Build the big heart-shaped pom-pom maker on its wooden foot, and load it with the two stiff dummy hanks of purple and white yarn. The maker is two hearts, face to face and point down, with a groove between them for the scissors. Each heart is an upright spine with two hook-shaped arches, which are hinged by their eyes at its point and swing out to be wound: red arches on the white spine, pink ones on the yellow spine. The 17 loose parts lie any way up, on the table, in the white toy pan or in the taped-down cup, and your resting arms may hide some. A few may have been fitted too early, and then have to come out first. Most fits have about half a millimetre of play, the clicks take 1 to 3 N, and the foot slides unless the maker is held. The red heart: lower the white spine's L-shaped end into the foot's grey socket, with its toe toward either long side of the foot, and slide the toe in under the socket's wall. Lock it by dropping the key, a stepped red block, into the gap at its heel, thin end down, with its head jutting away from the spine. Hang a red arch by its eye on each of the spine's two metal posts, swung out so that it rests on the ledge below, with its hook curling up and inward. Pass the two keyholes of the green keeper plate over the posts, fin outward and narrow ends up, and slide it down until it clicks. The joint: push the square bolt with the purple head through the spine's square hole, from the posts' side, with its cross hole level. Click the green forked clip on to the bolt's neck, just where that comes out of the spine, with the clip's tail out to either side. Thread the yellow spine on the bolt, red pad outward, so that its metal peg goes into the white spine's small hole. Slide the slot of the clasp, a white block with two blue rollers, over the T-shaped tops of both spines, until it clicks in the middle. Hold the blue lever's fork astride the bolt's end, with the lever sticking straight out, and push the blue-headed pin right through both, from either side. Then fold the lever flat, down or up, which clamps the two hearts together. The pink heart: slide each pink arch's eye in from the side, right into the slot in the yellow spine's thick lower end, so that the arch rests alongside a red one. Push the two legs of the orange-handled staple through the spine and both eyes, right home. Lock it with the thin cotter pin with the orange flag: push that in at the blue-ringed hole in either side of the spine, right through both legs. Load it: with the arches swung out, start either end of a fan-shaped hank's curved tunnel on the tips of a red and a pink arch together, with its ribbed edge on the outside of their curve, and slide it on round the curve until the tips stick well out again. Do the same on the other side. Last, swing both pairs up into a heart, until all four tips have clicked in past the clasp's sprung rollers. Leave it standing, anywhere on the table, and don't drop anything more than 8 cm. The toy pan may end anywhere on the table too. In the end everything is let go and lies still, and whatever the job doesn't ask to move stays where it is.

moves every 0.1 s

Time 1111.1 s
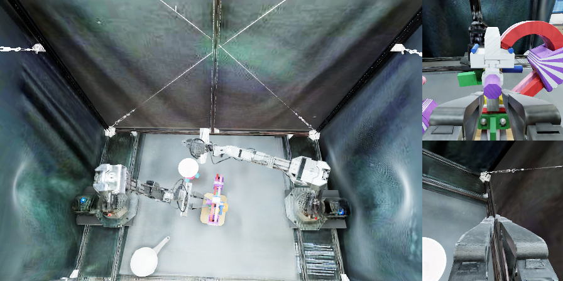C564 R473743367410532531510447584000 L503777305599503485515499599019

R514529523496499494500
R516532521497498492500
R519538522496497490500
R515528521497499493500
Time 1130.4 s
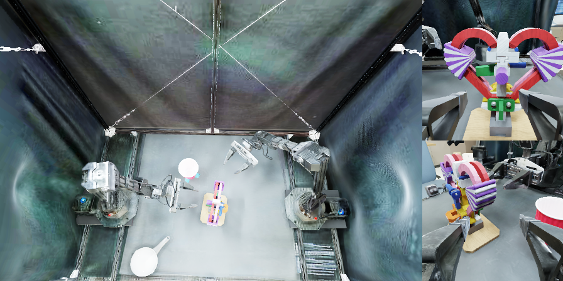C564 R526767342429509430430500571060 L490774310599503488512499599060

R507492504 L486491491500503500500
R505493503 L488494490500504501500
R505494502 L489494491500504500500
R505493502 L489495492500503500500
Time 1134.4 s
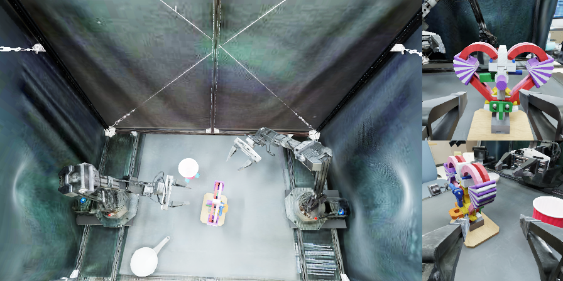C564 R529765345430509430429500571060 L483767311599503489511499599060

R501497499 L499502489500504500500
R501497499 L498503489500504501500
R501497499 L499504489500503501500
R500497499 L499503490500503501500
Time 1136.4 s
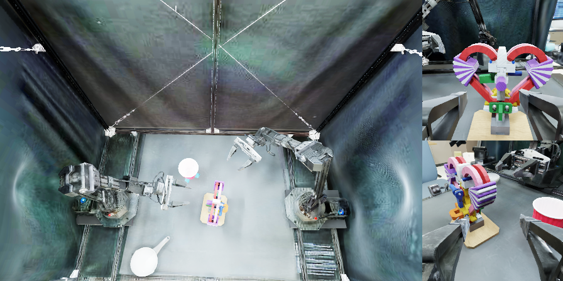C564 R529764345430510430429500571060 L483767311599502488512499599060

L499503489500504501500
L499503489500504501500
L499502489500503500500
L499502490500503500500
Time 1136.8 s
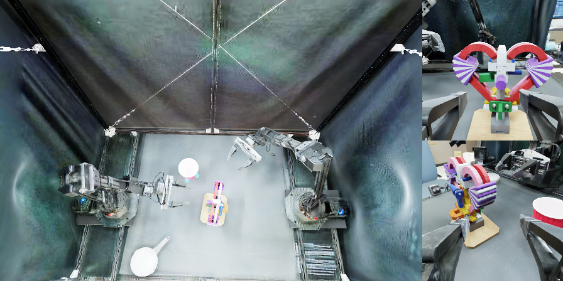C564 R529764345430510430429500571060 L483767311599503489511499599060

L499502490500503500500
L499503489500504500500
L499503489500504501500
L499503489500504501500
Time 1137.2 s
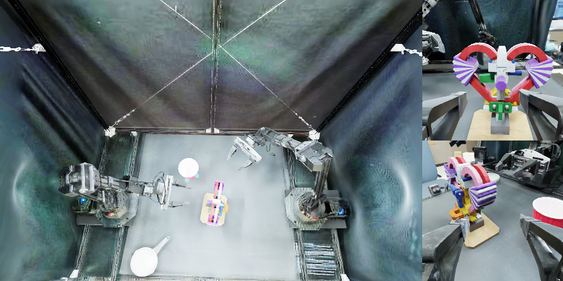C564 R529764345430510430429500571060 L483767311599503488512499599060

L499504489500504501500
L499502489500503500500
L499502490
L499502489500504500500
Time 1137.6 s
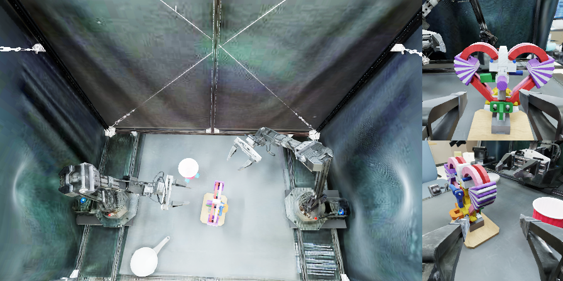C564 R529764345430510430429500571060 L483767311599503489511500599060

L499503488500504501500
L499503488500504501500
L499503489500504501500
L499502489501504500500
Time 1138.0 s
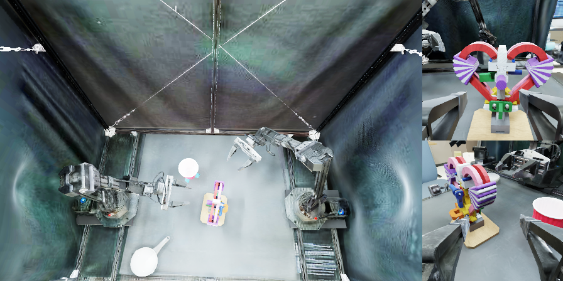C564 R529764345430510430429500571060 L483768311599503488512499599060

L499502489500504500500
L499501489500503500500
L499502490500503500500
L499502489500504500500
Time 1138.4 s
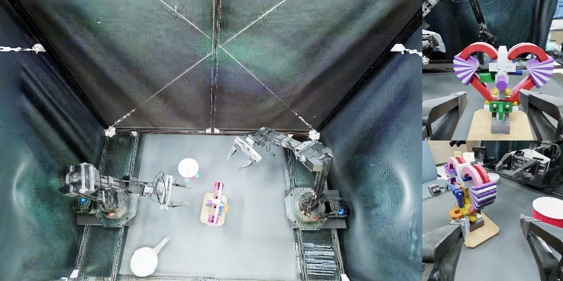C564 R529764345430510430429500571060 L483767311599503489511500599060

L499502489500504501500
L499503489500504501500
L498503489500503501500
L499502490500503500500
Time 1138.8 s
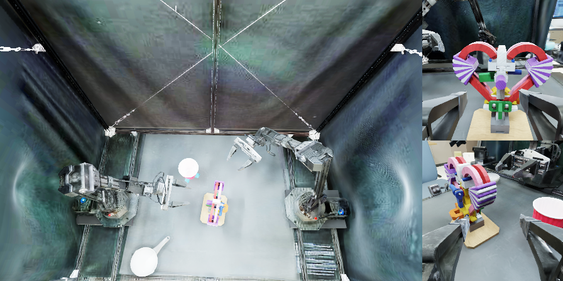C564 R529764345430510430429500571060 L483768311599503488512499599060

L499502490500503500500
L499502489500504500500
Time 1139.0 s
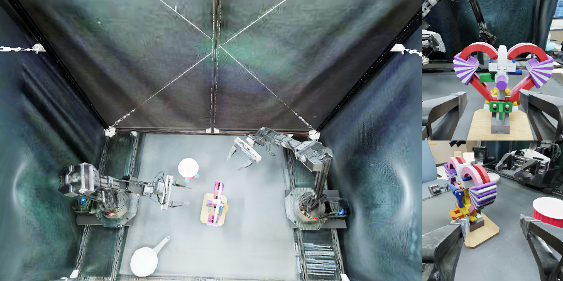C564 R529764345430510430429500571060 L483767311599503489511500599060

done
